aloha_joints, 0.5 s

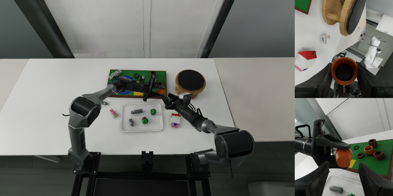R joints 12 81 -17 -36 -56 50, 306 -129 193, 76 63 -14, 49 -71 -51, 55. L joints -29 114 -79 -88 53 -1, 346 -97 188, 5 -93 -36, 39 -32 86, 42. Camera -137 -21 907, 52 0 -86, 0 -100 0
[-0.506, 1.993, -1.378, -1.537, 0.928, -0.015, 0.42, 0.207, 1.414, -0.293, -0.627, -0.975, 0.875, 0.55]

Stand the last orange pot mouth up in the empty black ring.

[-0.409, 2.084, -1.520, -1.374, 0.941, 0.262, 0.29, 0.194, 1.384, -0.280, -0.648, -0.971, 0.886, 0.56]
